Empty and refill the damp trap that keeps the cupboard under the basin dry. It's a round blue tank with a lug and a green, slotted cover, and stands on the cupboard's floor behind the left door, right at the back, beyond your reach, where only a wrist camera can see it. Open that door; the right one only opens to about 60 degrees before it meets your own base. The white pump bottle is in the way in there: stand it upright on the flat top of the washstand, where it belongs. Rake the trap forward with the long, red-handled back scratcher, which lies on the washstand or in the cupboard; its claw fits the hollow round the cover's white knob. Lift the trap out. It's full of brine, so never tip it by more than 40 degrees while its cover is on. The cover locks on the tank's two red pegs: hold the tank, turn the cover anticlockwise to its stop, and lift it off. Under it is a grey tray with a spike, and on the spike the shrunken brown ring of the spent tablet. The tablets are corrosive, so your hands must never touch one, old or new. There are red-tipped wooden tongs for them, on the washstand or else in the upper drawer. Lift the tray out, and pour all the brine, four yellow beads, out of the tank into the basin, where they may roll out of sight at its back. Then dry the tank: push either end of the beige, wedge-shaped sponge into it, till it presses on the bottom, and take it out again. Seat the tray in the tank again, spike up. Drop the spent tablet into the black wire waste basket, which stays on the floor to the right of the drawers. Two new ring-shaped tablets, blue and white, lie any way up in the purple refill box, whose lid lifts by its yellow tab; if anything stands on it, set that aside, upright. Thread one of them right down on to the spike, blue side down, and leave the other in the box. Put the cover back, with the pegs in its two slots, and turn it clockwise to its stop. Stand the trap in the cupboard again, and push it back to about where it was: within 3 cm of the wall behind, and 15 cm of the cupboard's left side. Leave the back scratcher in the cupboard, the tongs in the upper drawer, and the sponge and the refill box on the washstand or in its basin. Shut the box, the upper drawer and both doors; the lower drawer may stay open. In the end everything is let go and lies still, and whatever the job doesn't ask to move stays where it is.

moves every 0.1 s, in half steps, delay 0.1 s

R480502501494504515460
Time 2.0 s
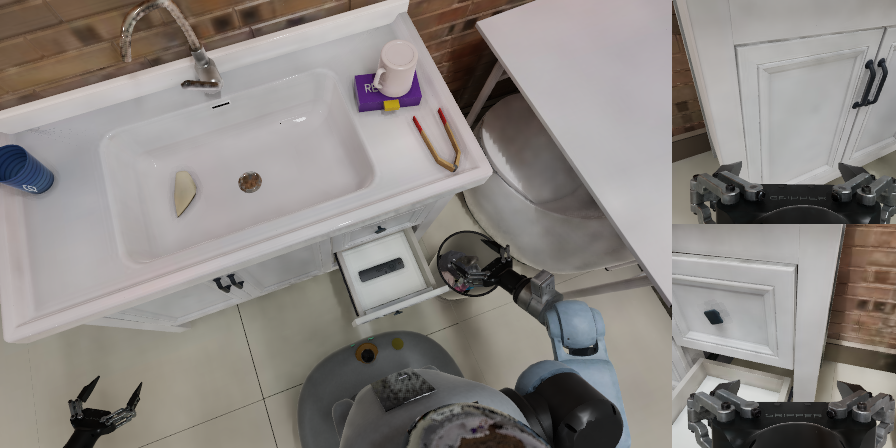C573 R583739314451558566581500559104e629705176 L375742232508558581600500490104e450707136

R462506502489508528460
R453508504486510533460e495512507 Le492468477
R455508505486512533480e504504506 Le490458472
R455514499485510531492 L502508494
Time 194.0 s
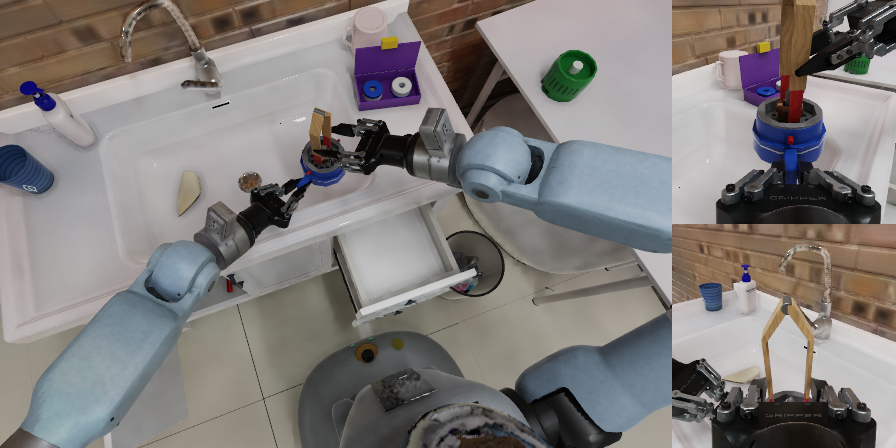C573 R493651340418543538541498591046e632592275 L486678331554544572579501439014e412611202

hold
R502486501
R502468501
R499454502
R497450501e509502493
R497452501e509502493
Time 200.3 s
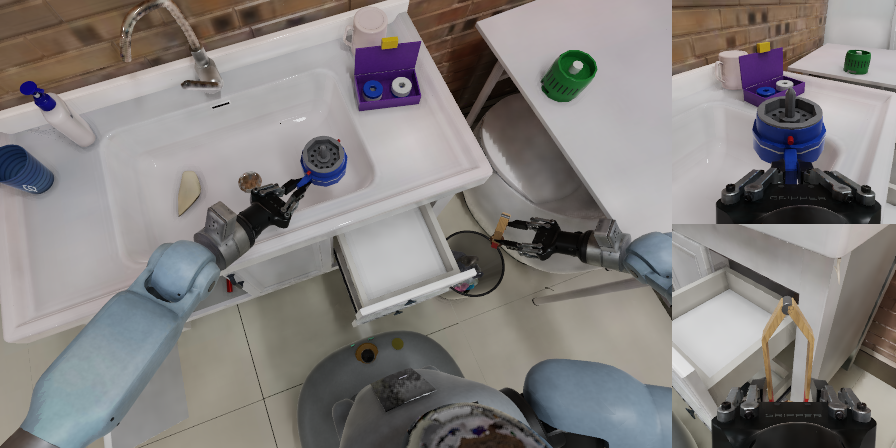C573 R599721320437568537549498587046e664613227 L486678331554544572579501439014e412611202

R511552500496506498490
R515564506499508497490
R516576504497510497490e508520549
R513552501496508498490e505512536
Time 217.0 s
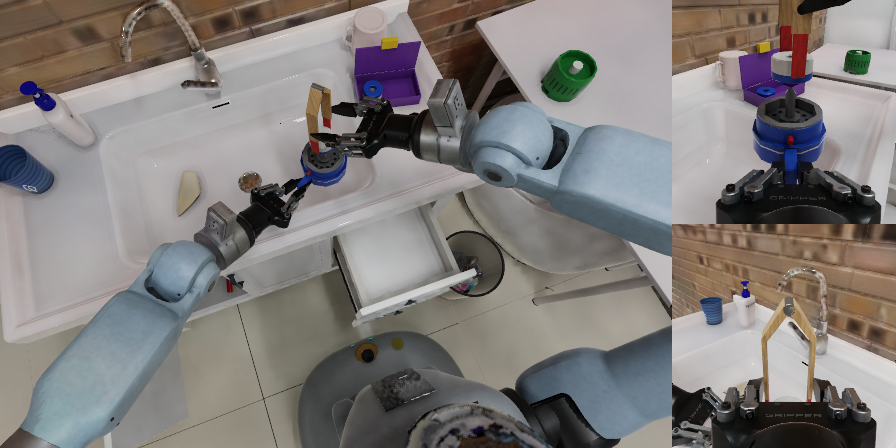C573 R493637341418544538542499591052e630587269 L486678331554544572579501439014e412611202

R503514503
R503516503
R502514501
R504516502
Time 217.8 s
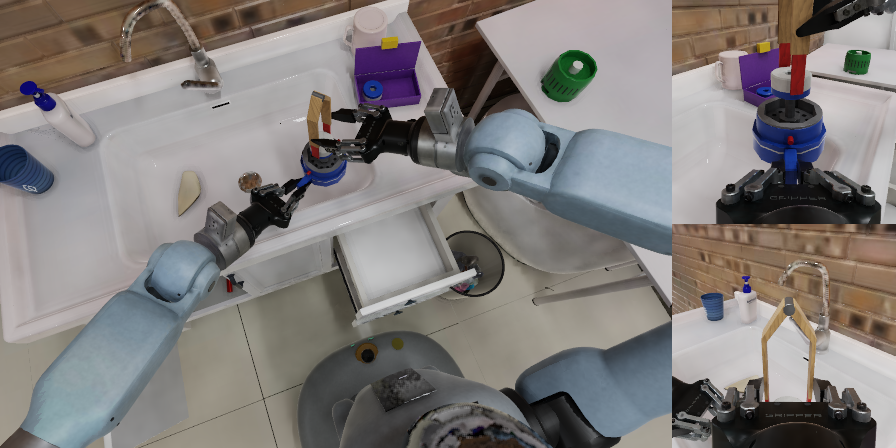C573 R493642341418543537541499591052e630588271 L486678331554544572579501439014e412611202

R504516502
R502518501
R502518501
R503514499
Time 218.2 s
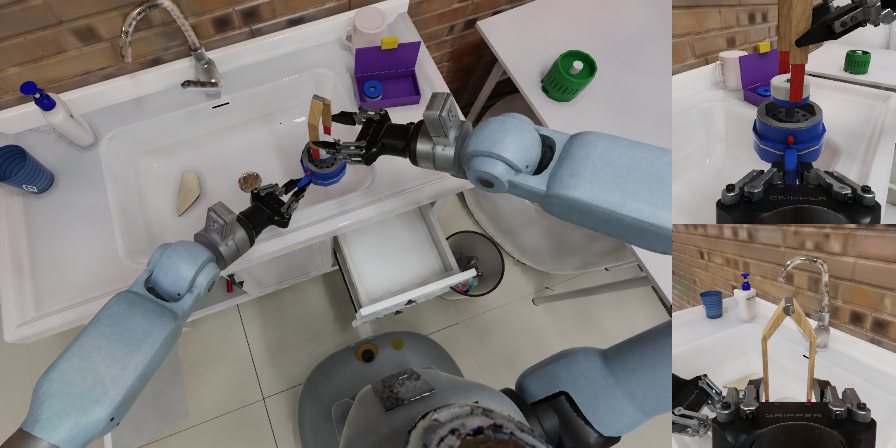C573 R493644341418543538541499591052e630588271 L486678331554544572579501439014e412611202

R503514499
R503516499
R503518499
R502518501
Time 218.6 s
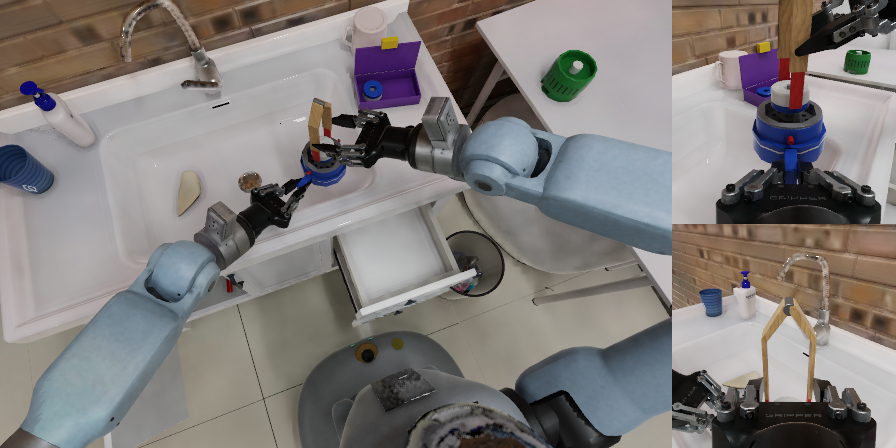C573 R493646341418543538541499591052e630589272 L486678331554544572579501439014e412611202

R502516501
R503516499e504510510
R503510499e506510507
R501504498
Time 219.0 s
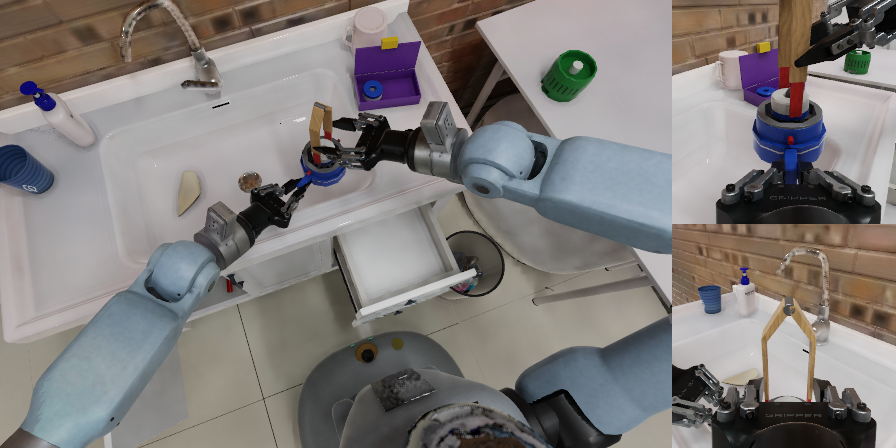C573 R493649341418543538541499591052e630590273 L486678331554544572579501439014e412611202

hold
hold
R500500500500500500514
hold
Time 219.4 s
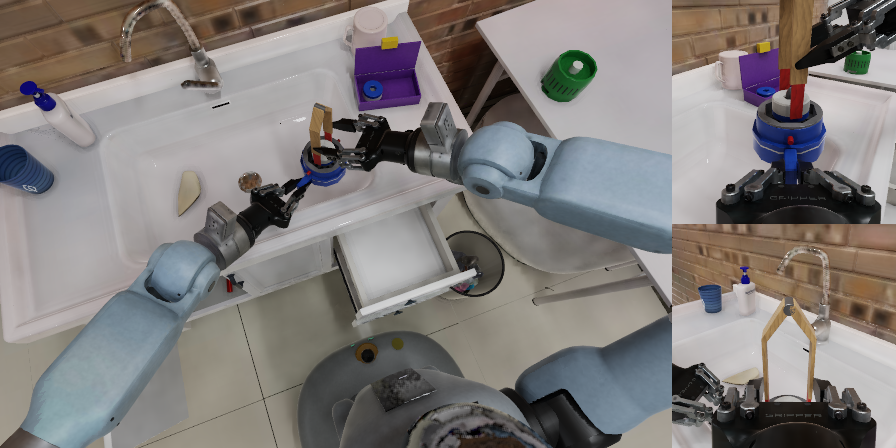C573 R493649341418544538541499591053e631590274 L486678331554544572579501439014e412611202

hold
R500502500500500500493
R500502500500500500490
R500502500500500500493
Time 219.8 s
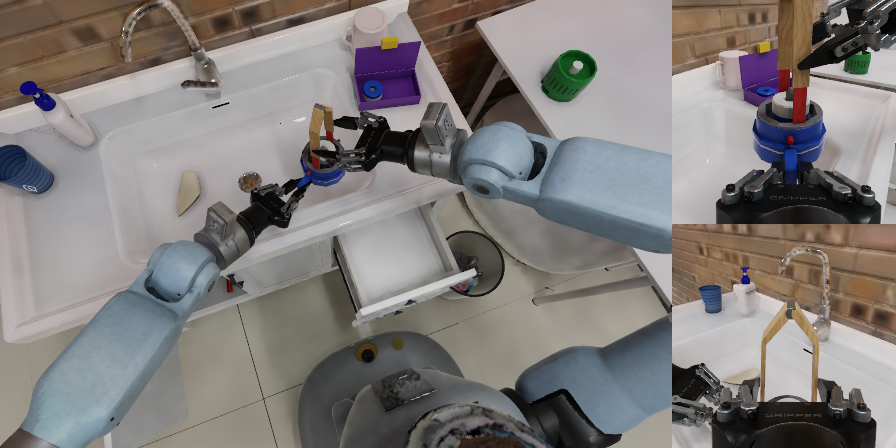C573 R493649341418543538541499591061e631590274 L486678331554544572579501439014e412611202

hold
hold
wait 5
R500476500
R500450500
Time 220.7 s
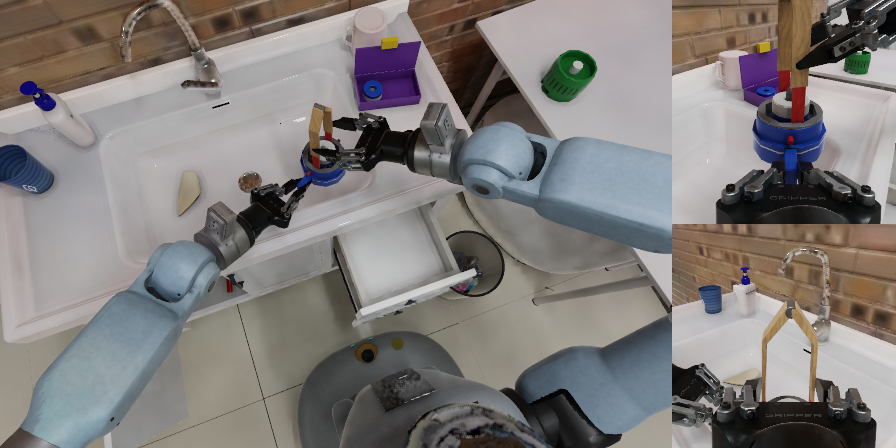C573 R493649341418544537541499591058e631590273 L486678331554544571579501439014e412611202

R499428502
R498424504
R498452504
R497474503e504504500
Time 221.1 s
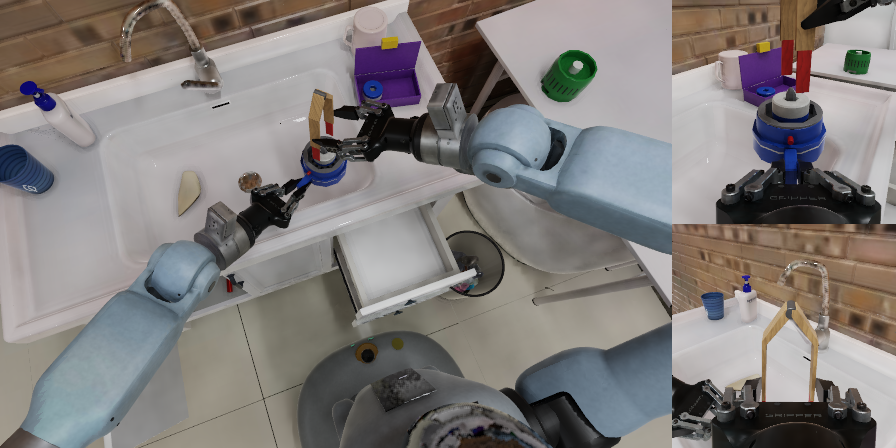C573 R493639341418544537541499591058e632589270 L486678331554544571579501439014e412611202

R499492502
R498492504
R498494504
R499494502
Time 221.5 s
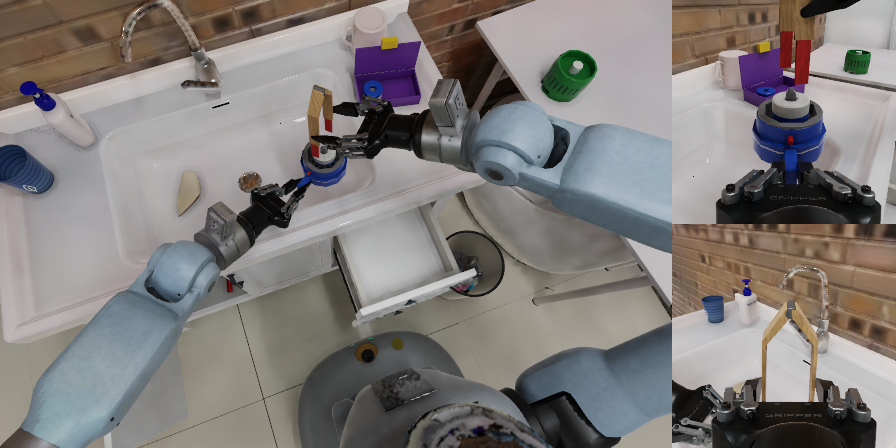C573 R493638341418544537541499591058e632589270 L486678331554544571579501439014e412611202

R499492502
R499492502
R499492502
R499492502
R499492502
R499494502
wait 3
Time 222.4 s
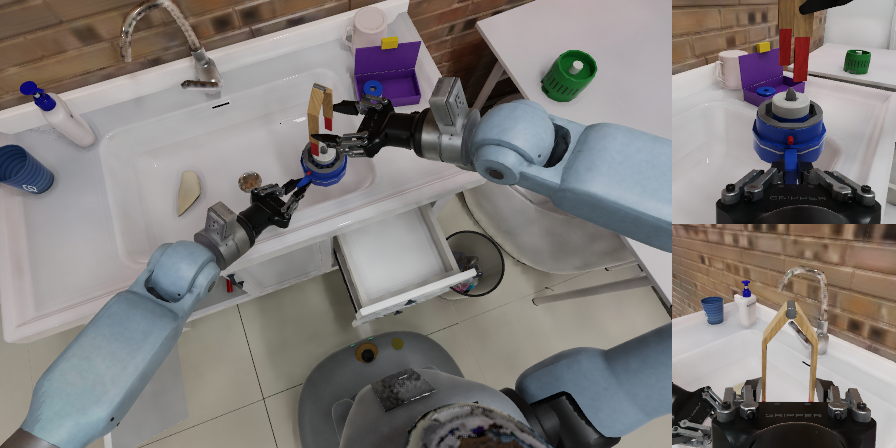C573 R493637341418544538541499591058e632589270 L486678331554544571579501439014e412611202

hold
R522500479498490488487
R542502455495482476487
R533492477498490484490
R531494476498488484500
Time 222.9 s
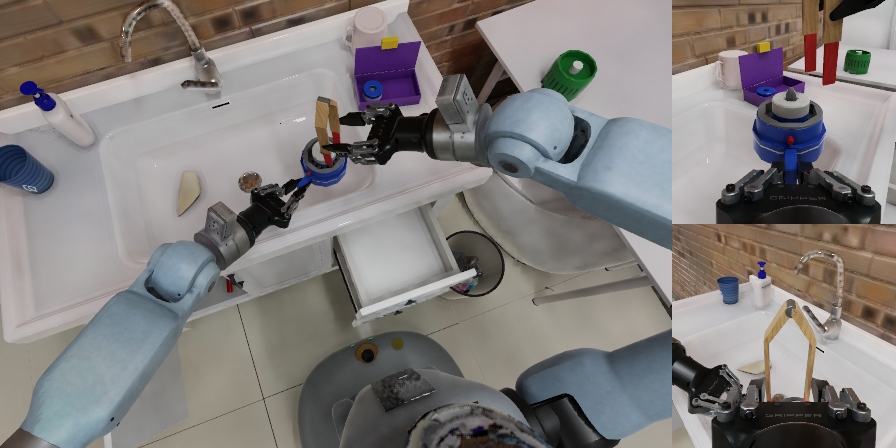C573 R497637335420552530534497594048e634589267 L486678331554544571579501439014e412611202

R545506458493482475500
R531494476497488486500
R532496479498488484500e479468461
R547508459495482474500e468458450
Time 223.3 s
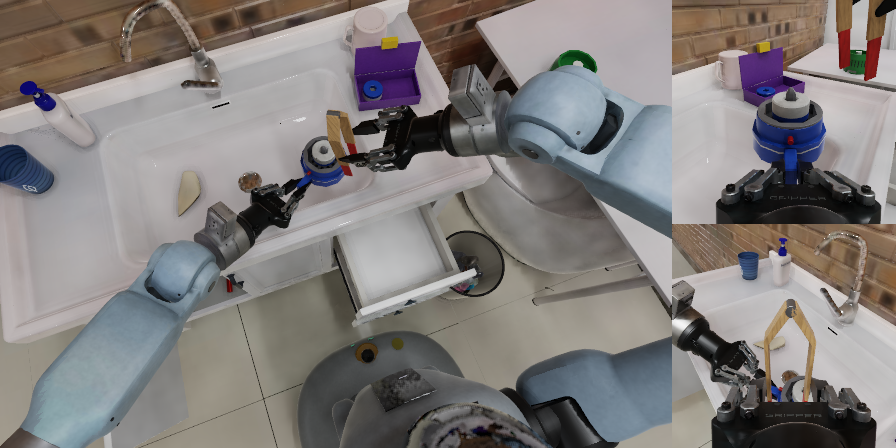C573 R504638328425563519522497597047e635587263 L486678331554544571579501439014e412611202

R534498479499490482500
R532506481498490484500
R546522462495482474500e466470467
R548528457499478471500e455462458
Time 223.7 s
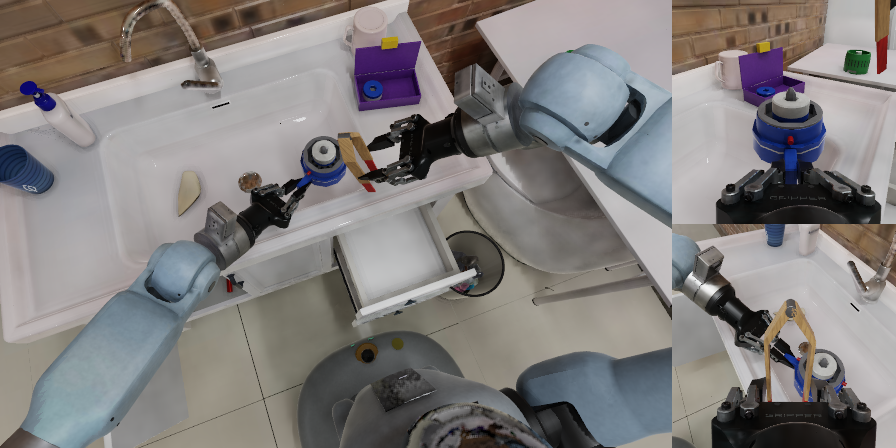C573 R511640321434575509510497599047e630582257 L486678331554544571579501439014e412611202

R547534465501480470500
R529526477499490482500
R524532479500490485500
R534550471502484479500e455472468
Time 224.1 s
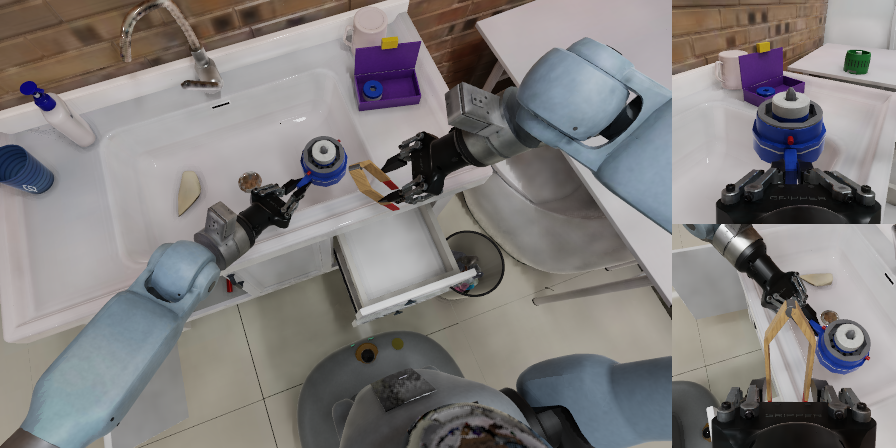C573 R518645314447585502497496600047e623576251 L486678331554544571579501439014e412611202

R528546473501484481500e448468464
R530550475502488479500
R531560476502486479500
R527560470501484481500
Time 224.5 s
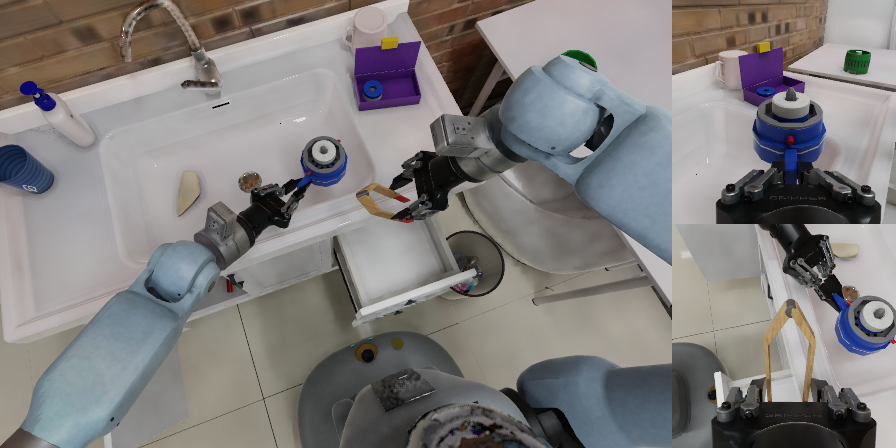C573 R524655309459591499486494599047e616572247 L486678331554544571579501439014e412611202

R527560470502484479500
R528562468503482477500e472490495
R526558468501484481500
R528562473501484481500
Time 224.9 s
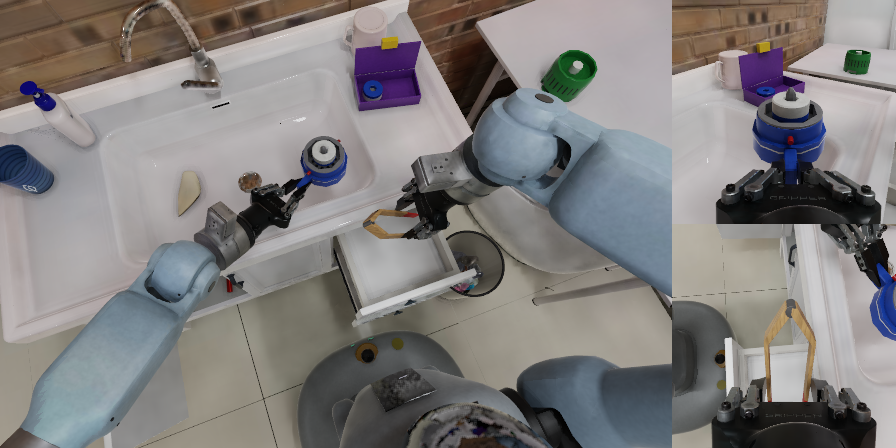C573 R529666304473596498473495596047e612571246 L486678331554544571579501439014e412611202

R530568475505482478500
R525562476504484480500
R523562481505482483500e491502527
R523570490508480481500e492506540
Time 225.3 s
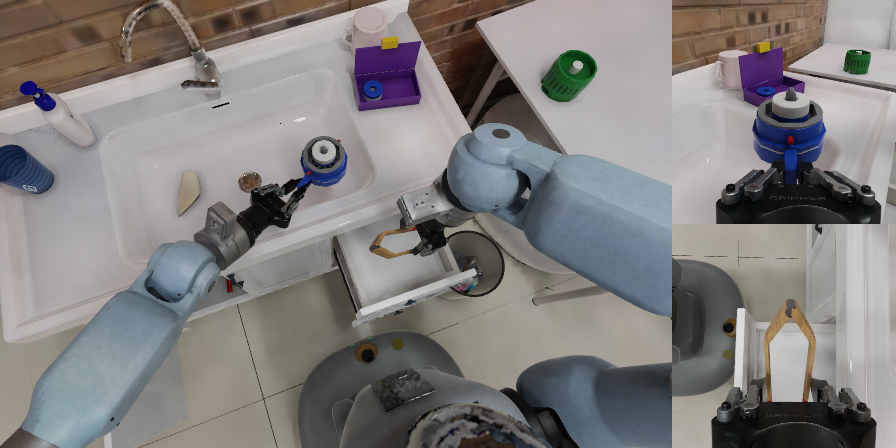C573 R534678300486599499461495592047e607570247 L486678331554544571579501439014e412611202

R521566487504484484500
R520566493504482484500
R520572504509480484500
R516570502508482486500e479510552
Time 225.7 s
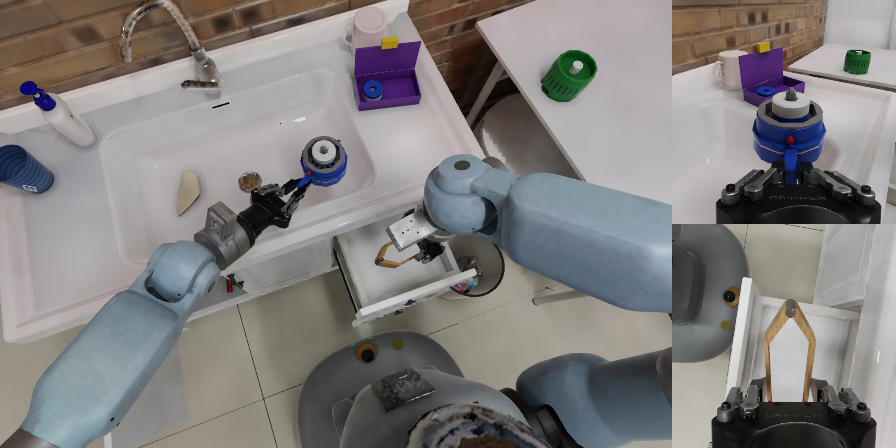C573 R537691300497600505449495586047e603570254 L486678331554544571579501439014e412611202

R518570503508482486500e483516558
R515572506508480486500
R517572505508480486500
R517570507508480486500e463518554
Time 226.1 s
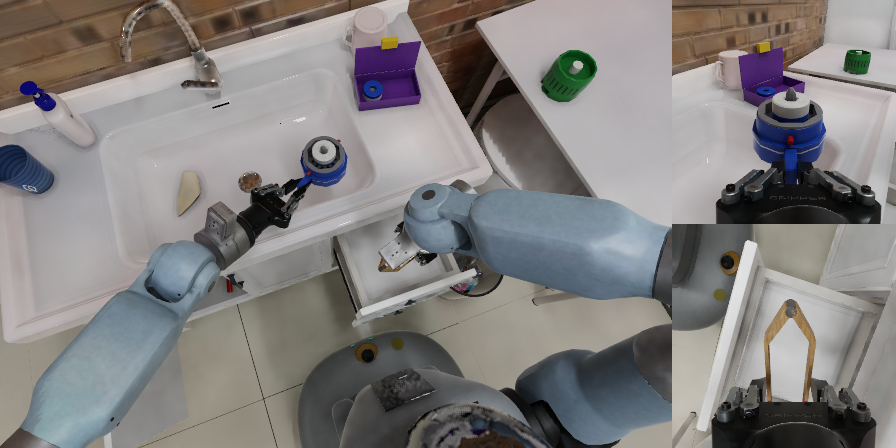C573 R540705302506599513437493578047e597572264 L486678331554544571579501439014e412611202

R519572508508480486500e462524562
R514570503507482488500
R517570505508482486500
R519572508509480484500
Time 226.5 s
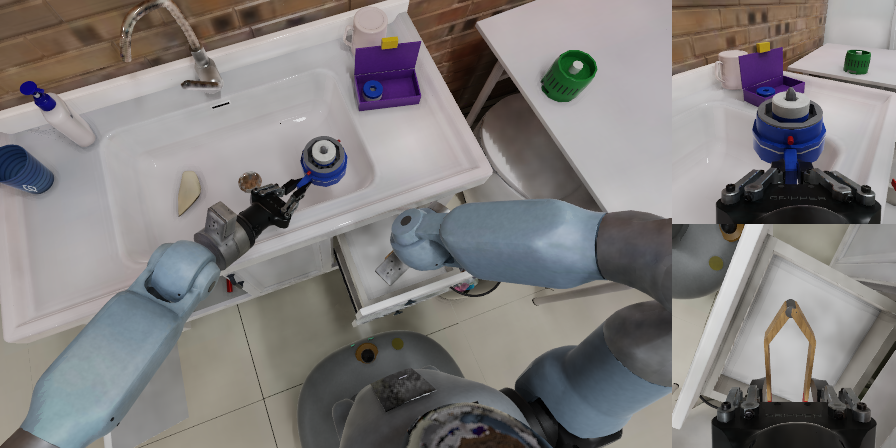C573 R543719305512597522427494568047e588576274 L486678331554544571579501439014e412611202

R519574506508480486500e448542563
R516574504506486490500e462552571
R509576499502492494500
R508576501500492494500
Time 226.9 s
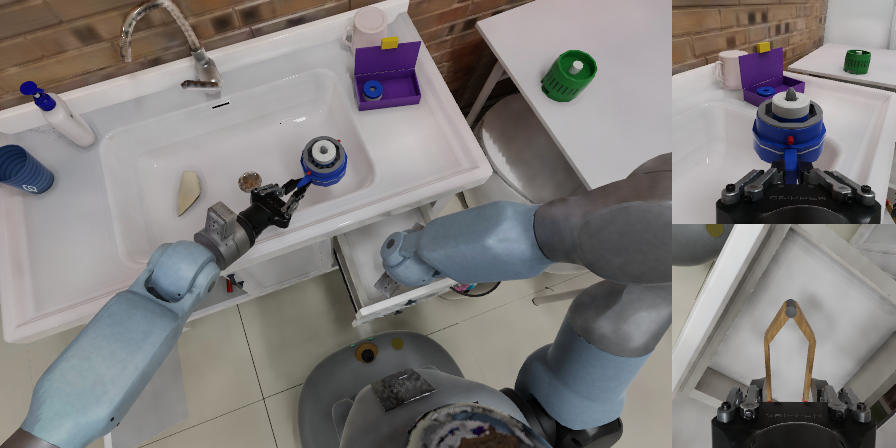C573 R545734308516594530419495558047e577584285 L486678331554544571579501439014e412611202

R508552501500496494500
R506542500
R501544503e487540538
R504540500e493536534
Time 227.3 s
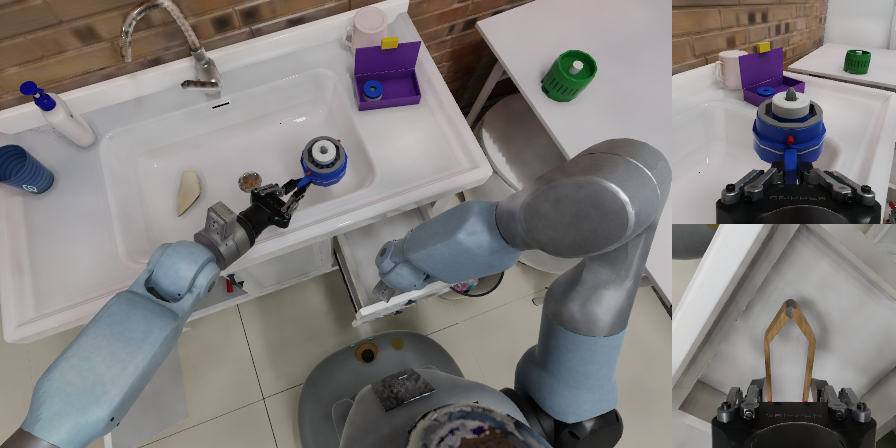C573 R546744308518593531417497556047e570592293 L486678331554544571579501439014e412611202

R503528499
R502514501500500500521
R504506502500500500521
R504502502500500500515
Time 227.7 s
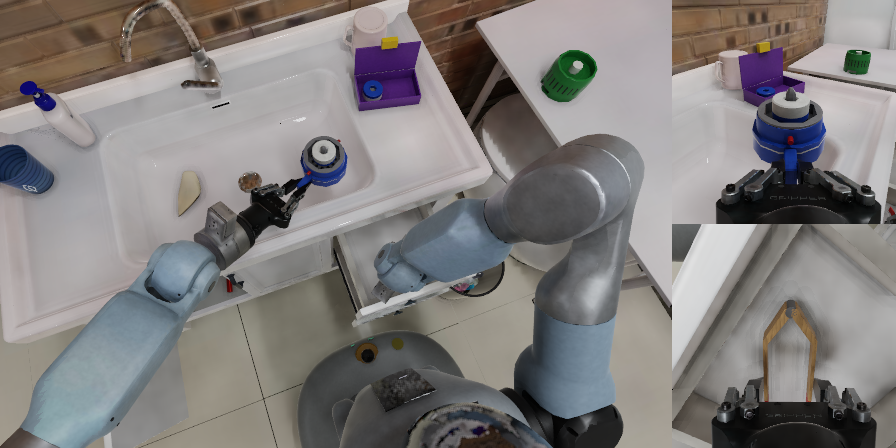C573 R546749308518593531417498556059e569596297 L486678331554544571579501439014e412611202

hold
hold
hold
hold
